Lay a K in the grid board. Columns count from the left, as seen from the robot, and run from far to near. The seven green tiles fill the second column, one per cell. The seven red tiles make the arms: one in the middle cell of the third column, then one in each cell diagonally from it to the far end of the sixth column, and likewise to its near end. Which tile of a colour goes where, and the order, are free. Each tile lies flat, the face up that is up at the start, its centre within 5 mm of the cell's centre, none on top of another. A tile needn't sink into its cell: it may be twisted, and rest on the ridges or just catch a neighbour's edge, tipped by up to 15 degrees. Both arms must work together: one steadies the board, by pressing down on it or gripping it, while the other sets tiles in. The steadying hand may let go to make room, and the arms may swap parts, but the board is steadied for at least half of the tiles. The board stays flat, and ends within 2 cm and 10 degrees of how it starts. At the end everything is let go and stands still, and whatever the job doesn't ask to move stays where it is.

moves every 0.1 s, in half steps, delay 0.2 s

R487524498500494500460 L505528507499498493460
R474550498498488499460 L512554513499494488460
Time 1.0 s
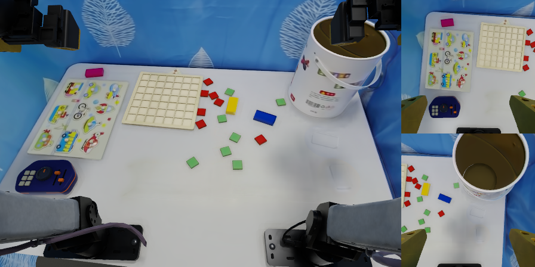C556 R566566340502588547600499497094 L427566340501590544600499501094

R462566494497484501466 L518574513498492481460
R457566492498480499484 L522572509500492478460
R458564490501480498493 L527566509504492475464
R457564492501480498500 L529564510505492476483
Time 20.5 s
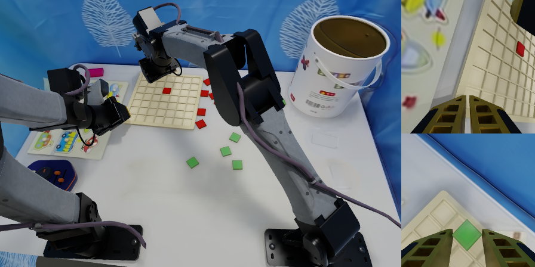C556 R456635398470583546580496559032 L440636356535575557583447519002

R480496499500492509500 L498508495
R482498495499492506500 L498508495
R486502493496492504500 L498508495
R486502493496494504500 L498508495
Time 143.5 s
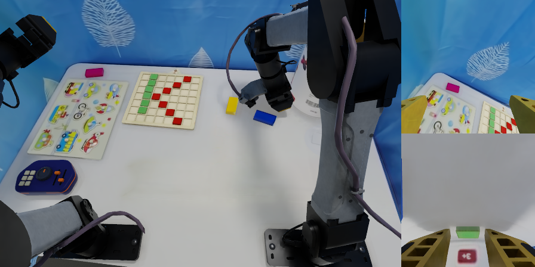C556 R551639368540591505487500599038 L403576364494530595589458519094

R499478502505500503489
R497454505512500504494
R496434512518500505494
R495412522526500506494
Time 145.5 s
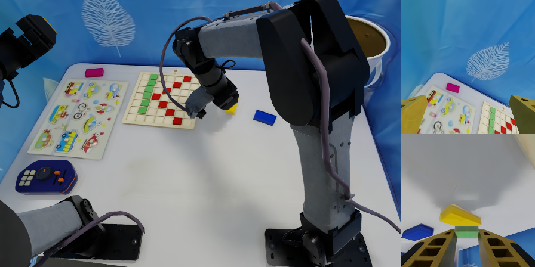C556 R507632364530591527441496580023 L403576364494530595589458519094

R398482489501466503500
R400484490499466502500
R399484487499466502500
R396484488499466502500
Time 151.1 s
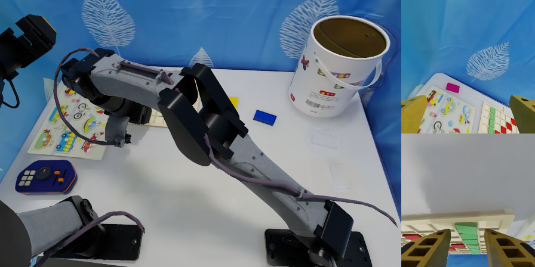C556 R447636355510592538403500524037 L403576364494530595589458519094

R522414488506500510500
R546436472
R562454462499500497500
R565456461497500496500
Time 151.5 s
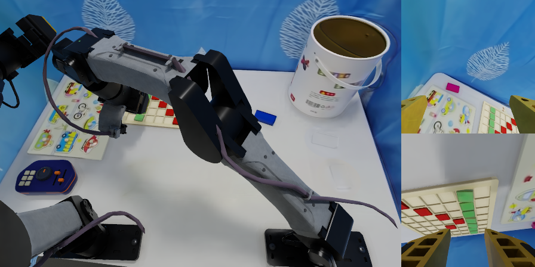C556 R450622353504591542403494524037 L403576364494530595589458519094

R565456461497500496500
R564458463497500496500
R544470475
R537478480
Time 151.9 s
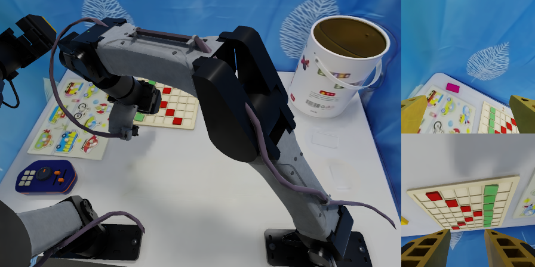C556 R460615347507591540403497524037 L403576364494530595589458519094

R538486479
R543486477498500495500
R539480480
R530484486
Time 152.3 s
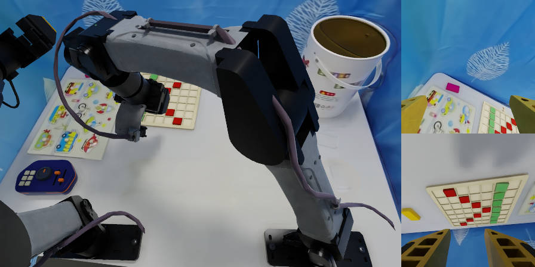C556 R465612344508591540403498524037 L403576364494530595589458519094

R527488487499500497500
R530492486
R524494488
R523492489
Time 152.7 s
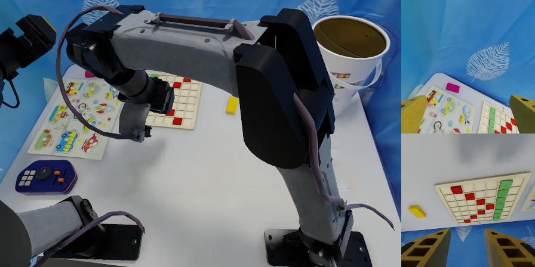C556 R468610342508591540403498524037 L403576364494530595589458519094

R523492489497500496500
R526494488
R526494488
R526492488
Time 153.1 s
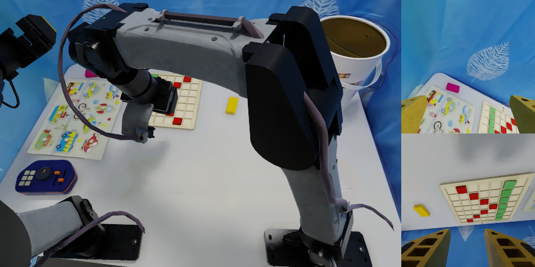C556 R470608341508591539403499524037 L403576364494530595589458519094

R526492488
R521496493
R517500493
R516502495
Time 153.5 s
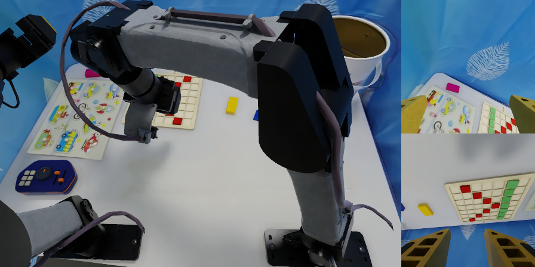C556 R471607340508591540403498524037 L403576364494530595589458519094

R515502496
R515502496
R513502496
R513500497
R507500499
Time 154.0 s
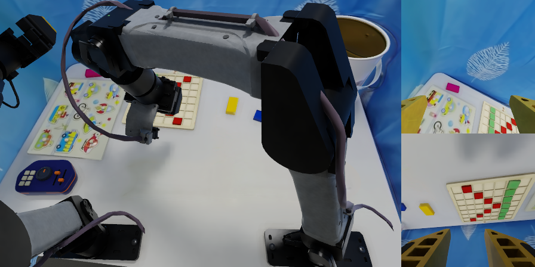C556 R472607339509592539403499524037 L403576364494530595589458519094

hold
hold
hold
hold
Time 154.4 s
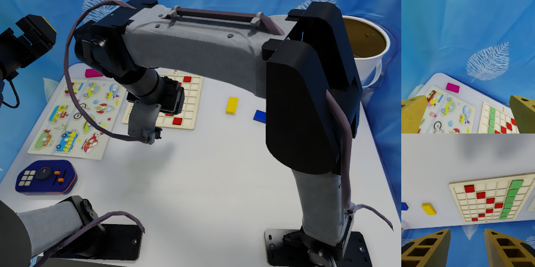C556 R473607339509592539403499524037 L403576364494530595589458519094

hold
hold
hold
hold
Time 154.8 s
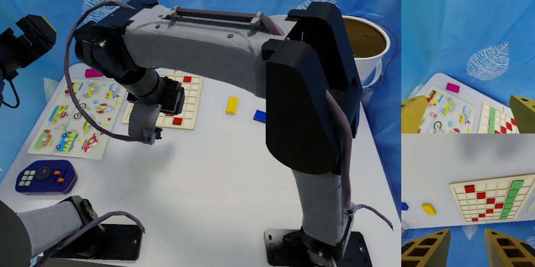C556 R473607339509592539403500524037 L403576364494530595589458519094

hold
hold
hold
hold
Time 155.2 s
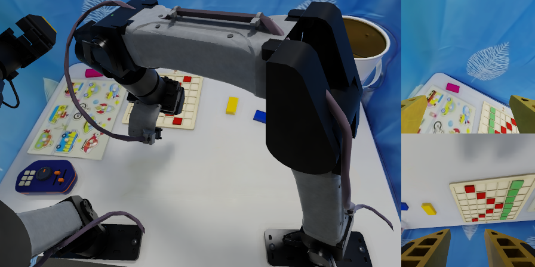C556 R473607339509592539403500524037 L403576364494530595589458519094

hold
hold
hold
hold
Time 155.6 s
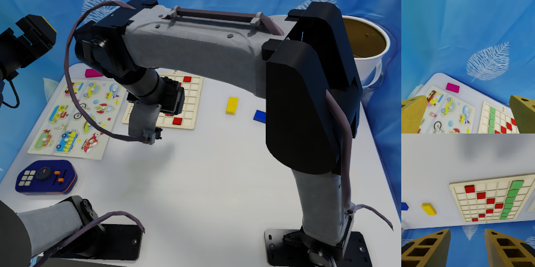C556 R473607339509592539403500524037 L403576364494530595589458519094

done
